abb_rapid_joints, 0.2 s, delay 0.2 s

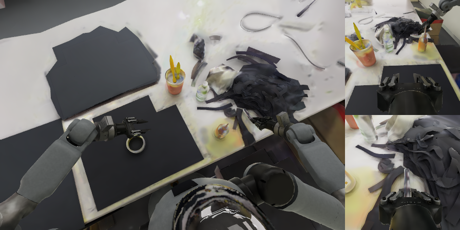R joints -140 46 78 110 45 -26 -24, 244 -537 34, 61 6 -79, 9 -100 0, 18. L joints -19 -28 72 -107 -58 15 44, 399 22 199, -3 -79 -62, -100 4 0, 40. Camera 99 31 1056, 33 -15 -93, -42 -91 0
T_ROB_R: MoveAbsJ [-139.6,46.5,78.2,110.2,45.5,-25.8,-24.2], vmax, fine, tool0;
T_ROB_R: g_MoveTo 17.5;
T_ROB_L: MoveAbsJ [-19.1,-28.5,72.1,-106.7,-57.7,15.3,44.1], vmax, fine, tool0;
T_ROB_L: g_MoveTo 40.0;

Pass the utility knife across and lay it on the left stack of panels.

T_ROB_R: MoveAbsJ [-147.4,44.7,88.6,113.2,48.7,-25.2,-33.4], vmax, fine, tool0;
T_ROB_R: g_MoveTo 0.0;
T_ROB_L: g_MoveTo 40.3;
